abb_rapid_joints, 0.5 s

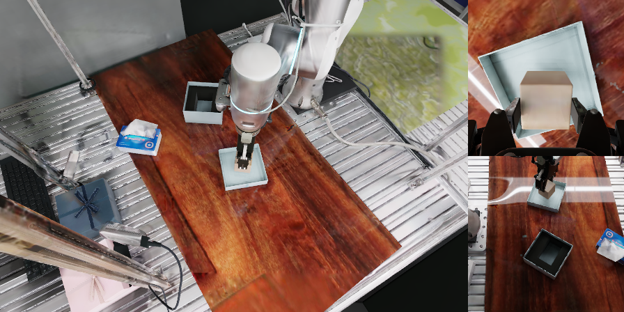R joints 17 -13 21 141 -9 62 82, 370 172 88, 0 0 -100, -58 -81 0, 56. Camera 610 508 893, -23 -39 -89, -88 47 3
MoveAbsJ [17.1,-12.5,21.1,140.5,-9.1,61.8,81.8], vmax, fine, tool0;
g_MoveTo 56.4;

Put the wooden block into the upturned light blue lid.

MoveAbsJ [17.9,-14.9,19.7,141.6,-11.3,64.8,83.4], vmax, fine, tool0;
g_MoveTo 39.6;
